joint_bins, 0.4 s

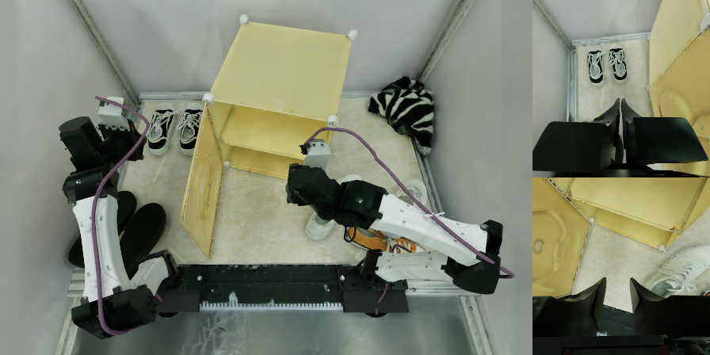R joints 65 63 64 -45 36 45, 194 -70 252, 77 29 -58, 19 -96 -22, 37. L joints 18 56 67 -35 26 10, 303 336 326, 92 -15 -36, -16 -99 1, 0. Camera -172 -5 945, 49 2 -87, 0 -100 -2

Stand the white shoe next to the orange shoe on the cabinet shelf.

75 118 135 98 96 123 113 128 128 128 128 128 128 0
